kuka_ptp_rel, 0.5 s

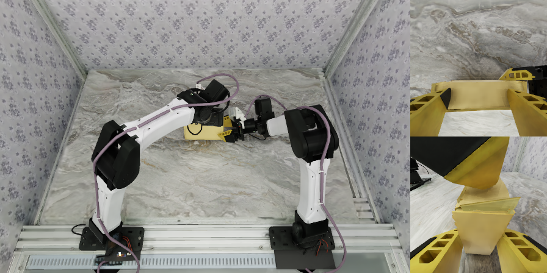R joints 12 127 65 16 -72 -44, 390 -58 48, 0 97 -23, 100 -1 -2, 43. L joints -44 119 101 -48 -18 -35, 399 7 117, 50 -3 -87, -6 -100 0, 83. Camera -112 -3 855, 50 1 -86, 0 -100 -1

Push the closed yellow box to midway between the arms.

R: PTP_REL {A1 0.01, A2 0.00, A3 0.00, A4 -0.04, A5 -0.06, A6 -0.12}
R: GRIP(40.3)
L: PTP_REL {A1 1.71, A2 -12.43, A3 -13.36, A4 7.98, A5 3.18, A6 10.56}
L: GRIP(83.7)
